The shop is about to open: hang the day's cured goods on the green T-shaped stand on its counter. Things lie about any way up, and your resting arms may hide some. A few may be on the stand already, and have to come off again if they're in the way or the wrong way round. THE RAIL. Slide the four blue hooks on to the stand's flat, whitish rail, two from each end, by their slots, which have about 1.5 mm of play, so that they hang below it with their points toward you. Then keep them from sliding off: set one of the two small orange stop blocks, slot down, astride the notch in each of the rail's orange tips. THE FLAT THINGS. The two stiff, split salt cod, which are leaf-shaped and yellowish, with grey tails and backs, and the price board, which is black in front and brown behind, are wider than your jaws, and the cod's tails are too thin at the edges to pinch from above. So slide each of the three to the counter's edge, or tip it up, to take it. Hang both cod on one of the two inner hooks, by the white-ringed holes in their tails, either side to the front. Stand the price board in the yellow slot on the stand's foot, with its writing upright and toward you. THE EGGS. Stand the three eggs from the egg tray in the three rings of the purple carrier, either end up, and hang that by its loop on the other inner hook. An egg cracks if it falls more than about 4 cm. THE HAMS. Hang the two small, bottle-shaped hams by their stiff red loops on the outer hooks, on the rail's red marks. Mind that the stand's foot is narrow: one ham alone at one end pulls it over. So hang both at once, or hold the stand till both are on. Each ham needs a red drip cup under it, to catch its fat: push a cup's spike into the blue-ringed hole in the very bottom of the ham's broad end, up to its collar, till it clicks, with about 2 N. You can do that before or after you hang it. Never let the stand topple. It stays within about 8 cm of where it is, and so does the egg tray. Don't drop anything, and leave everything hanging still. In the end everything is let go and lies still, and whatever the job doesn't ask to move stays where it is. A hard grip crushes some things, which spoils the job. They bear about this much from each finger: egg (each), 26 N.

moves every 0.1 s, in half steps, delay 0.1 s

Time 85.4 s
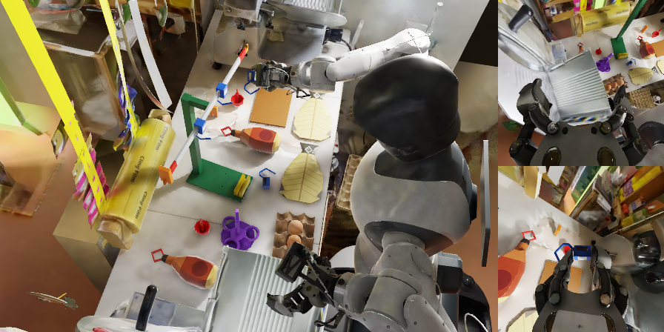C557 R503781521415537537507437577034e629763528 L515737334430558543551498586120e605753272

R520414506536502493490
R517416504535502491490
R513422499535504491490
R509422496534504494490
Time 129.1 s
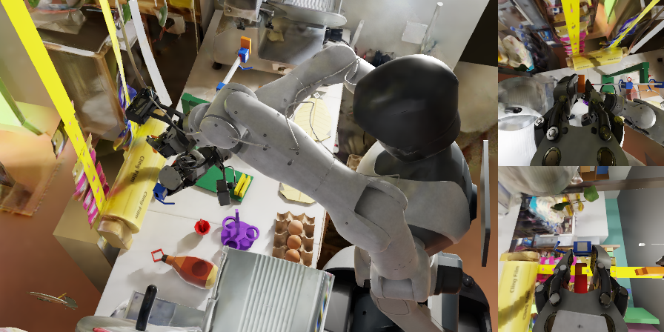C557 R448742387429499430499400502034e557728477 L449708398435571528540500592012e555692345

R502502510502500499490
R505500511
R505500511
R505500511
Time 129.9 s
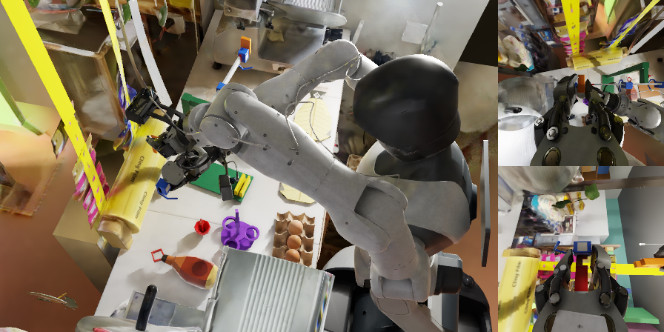C557 R450742391429500430498400501034e559727480 L449708398435571528540500592012e555692345

R504498509
R505500511
R503500512
R503500512
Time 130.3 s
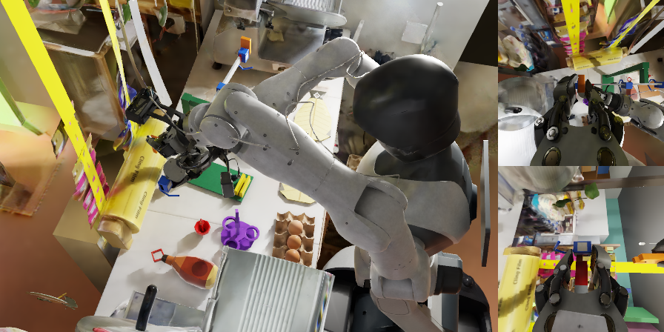C557 R451742393429500430498400501034e560726482 L449708398435571528540500592012e555692345

R505500511
R505498511
R505498511
R505500511
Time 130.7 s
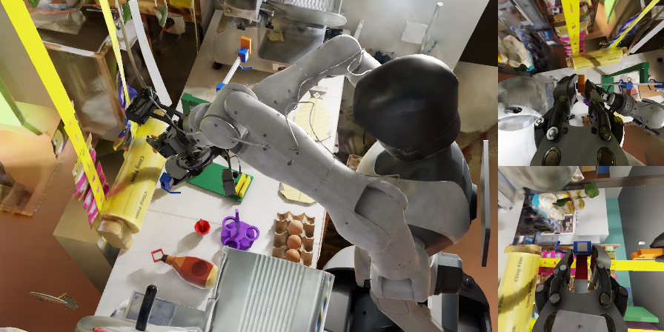C557 R452742395429500430498400501034e561726483 L449708398435571528540500592012e555692345

R505500511
R505500511
R505498511
R505498511
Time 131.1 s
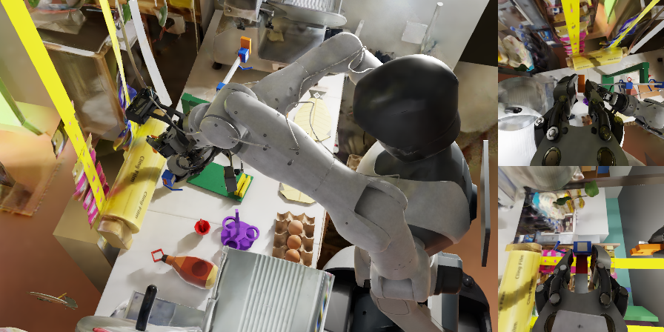C557 R453742397429500430498400501034e562726485 L449708398435571528540500592012e555692345

R503500512
R503500512
R504500509
R505500511
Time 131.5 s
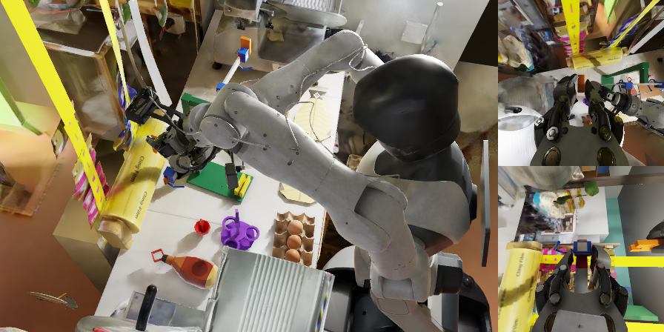C557 R454742399429500430498400501034e563725487 L449708398435571528540500592012e555692345

R505500511
R502500510
R504500509
R505500511
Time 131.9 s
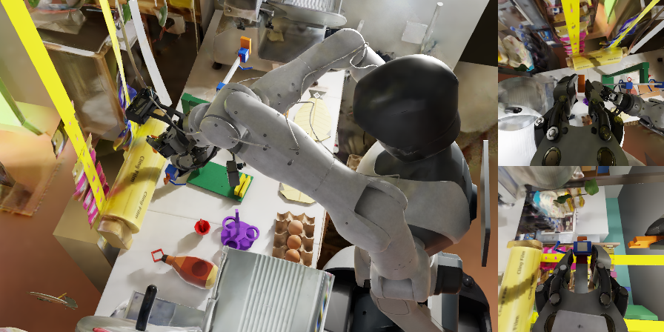C557 R454742401429500430498400501034e564725488 L449708398435571528540500592012e555692345

R505500511
R501500506
hold
hold
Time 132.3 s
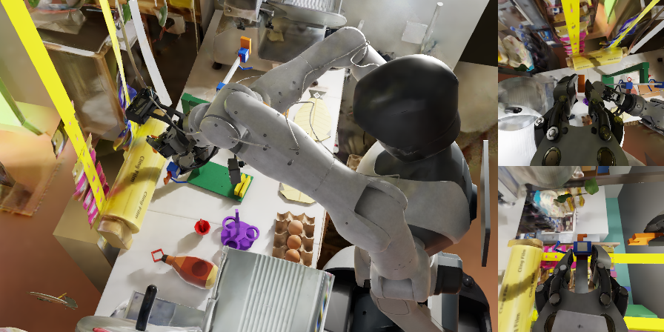C557 R455742402429500430498400501034e565725489 L449708398435571528540500592012e555692345

hold
R498500501500500500514
R500500500500500500512
R500502500499500498509
hold
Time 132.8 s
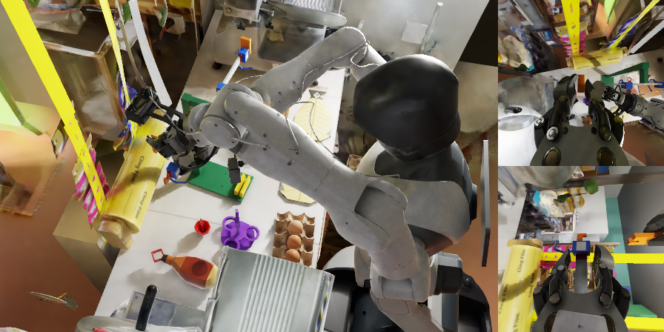C557 R455742403429500430498400501045e566725491 L449708398435571528540500592012e555692345

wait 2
R524500520
R545500539
R540498542502502499500
R545504533505506491500
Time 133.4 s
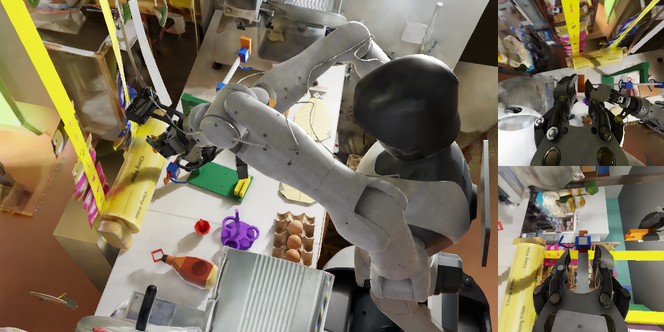C557 R460743407429501430497400501045e569724494 L449708398435571528540500592012e555692345

R560510526506508484500
R570508526507508482500
R545502518504506489500
R542502521505504491500
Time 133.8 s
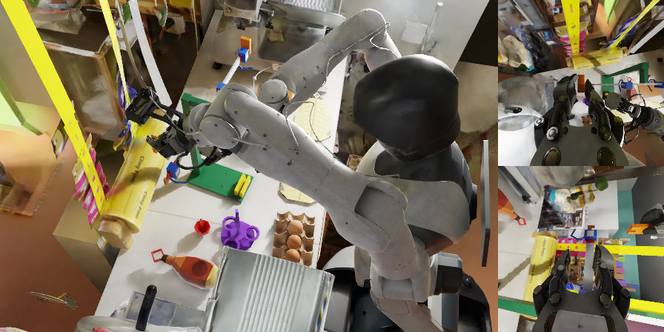C557 R472745412426512434486401497045e581719501 L449708398435571528540500592012e555692345

R554514529507506482500
R564512536506508480500
R540502522504504489500
R538506527506504489500
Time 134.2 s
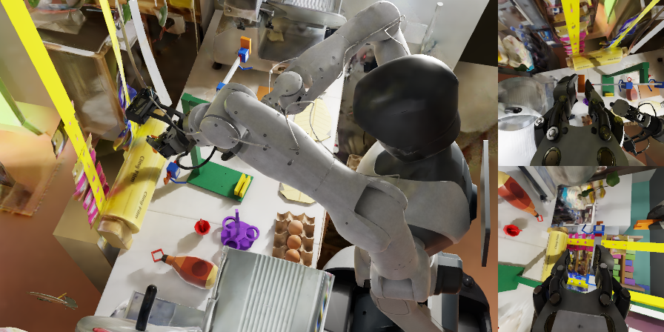C557 R482748417426524438474404494045e590716506 L449708398435571528540500592012e555692345

R549518538507506482500
R556516543506506480500
R536506528503504488500
R532506529503504488515
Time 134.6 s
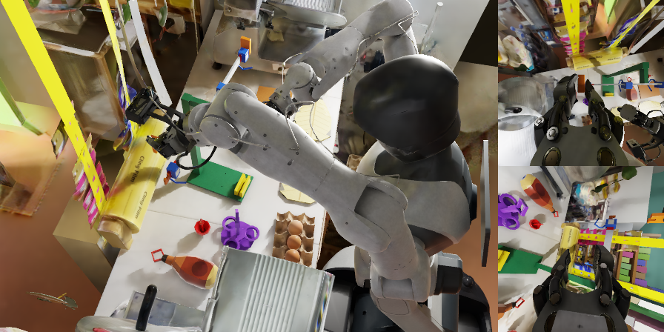C557 R491752423427536441462408490045e598716509 L449708398435571528540500592012e555692345

R544520542507504482515
R550520550508504479509
R531510532503502488500
R527510532504504489500
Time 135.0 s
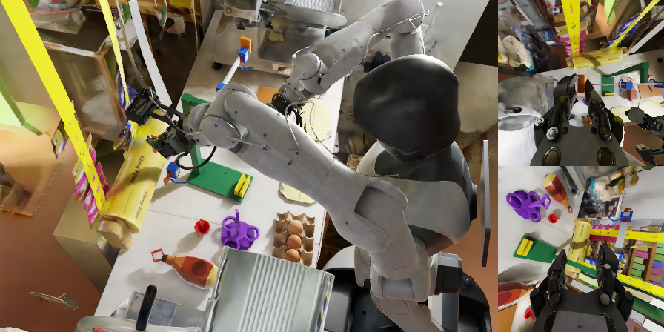C557 R499755431432548445450414487059e606717512 L449708398435571528540500592012e555692345

R539524544507504482500
R544524551508504479500
R526512535505504487500
R523516533505504487500
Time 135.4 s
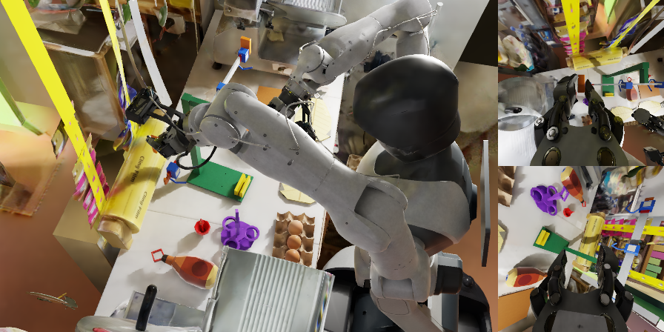C557 R506760439437559449440422484059e612718515 L449708398435571528540500592012e555692345

R533528545507504482500
R537530554506504480500
R523518533503502488500
R520518535505504487500
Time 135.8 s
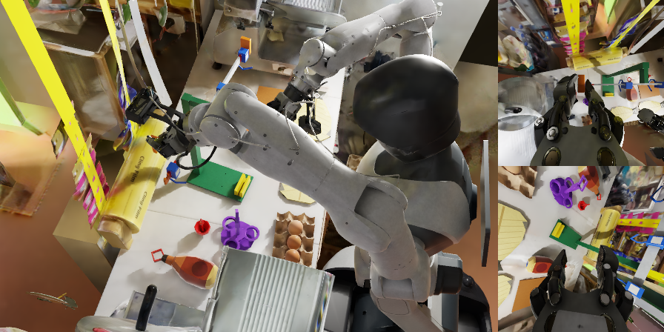C557 R513766447445569453430431482059e616720516 L449708398435571528540500592012e555692345

R529530546509504481500e521492493
R530534554509506481500e523488492
R519520538506506489500
R518522536506504489500
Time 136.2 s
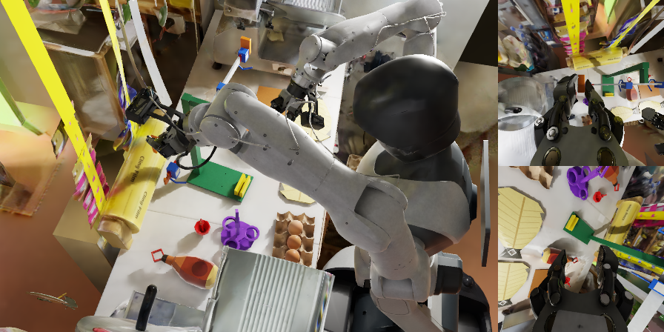C557 R519772456453578458421441480059e619719516 L449708398435571528540500592012e555692345

R525534548510504483500
R527540556510508478500e512478482
R515522535505506487500e511468476
R517526539508506488500
